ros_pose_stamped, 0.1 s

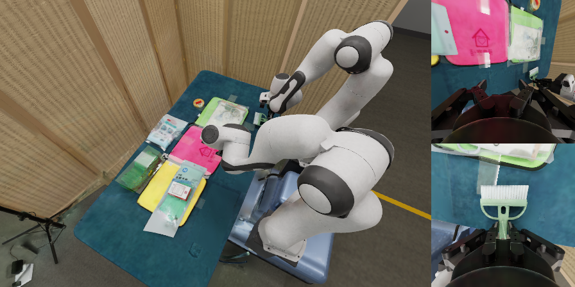R 288 -349 50, -3 3 -100, 29 -96 -3, 22. L 386 34 188, 2 -50 -87, 6 -87 50, 78. Camera 149 535 1051, 28 -46 -84, -85 -52 0
right_pose: {position: {x: 0.2882, y: -0.3485, z: 0.0498}, orientation: {x: -0.989, y: -0.147, z: 0.014, w: 0.015}}
right_gripper: {position: 0.0224}
left_pose: {position: {x: 0.3855, y: 0.0340, z: 0.1882}, orientation: {x: 0.966, y: 0.029, z: 0.002, w: 0.258}}
left_gripper: {position: 0.0783}

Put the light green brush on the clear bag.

right_pose: {position: {x: 0.3400, y: -0.3225, z: 0.0932}, orientation: {x: -0.989, y: -0.147, z: 0.001, w: 0.001}}
right_gripper: {position: 0.0000}
left_pose: {position: {x: 0.3854, y: 0.0338, z: 0.1883}, orientation: {x: 0.966, y: 0.029, z: 0.002, w: 0.257}}
left_gripper: {position: 0.0786}
